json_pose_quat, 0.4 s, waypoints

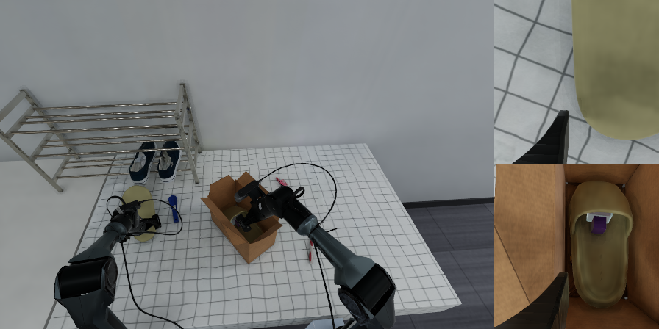R 340 -51 223, 35 27 -90, 63 -78 1, 99. L 378 373 58, 31 14 -94, 41 -91 0, 99. Camera -73 -9 926, 67 -3 -74, -4 -100 1
{"right": {"position": [0.340, -0.051, 0.223], "rotation": [0.072, -0.918, -0.325, -0.216], "gripper": 0.099}, "left": {"position": [0.378, 0.373, 0.058], "rotation": [0.035, -0.964, -0.205, -0.166], "gripper": 0.099}}

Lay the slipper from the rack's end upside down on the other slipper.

{"right": {"position": [0.340, -0.051, 0.222], "gripper": 0.100}, "left": {"position": [0.391, 0.377, 0.034], "rotation": [0.032, -0.963, -0.206, -0.169]}}
